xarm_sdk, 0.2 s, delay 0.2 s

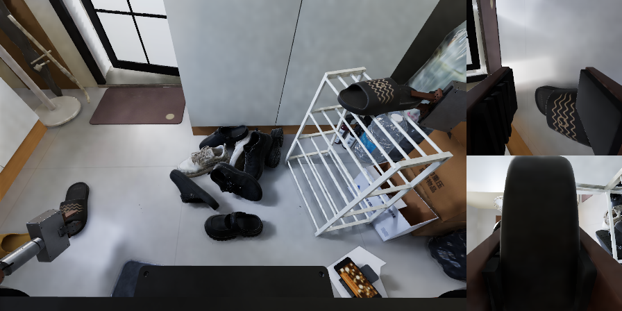R 706 -555 536, 40 92 0, 0 0 -100, 23. L 457 605 177, 79 -7 -61, -61 -3 -79, 36. Base. Camera 153 -1 990, 59 0 -81, 0 -100 0
right.set_servo_cartesian([706.1, -554.7, 535.9, -89.8, 0.0, -23.3])
right.set_gripper_position(272)
left.set_servo_cartesian([456.9, 605.2, 177.0, -127.6, -3.8, -91.8])
left.set_gripper_position(425)
base.move(0.0, 0.0, 0.0)

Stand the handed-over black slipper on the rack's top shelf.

right.set_servo_cartesian([706.3, -554.8, 535.8, -89.9, -0.1, -23.4])
right.set_gripper_position(0)
left.set_servo_cartesian([437.0, 687.8, 132.4, -129.9, -1.0, -77.4])
left.set_gripper_position(420)
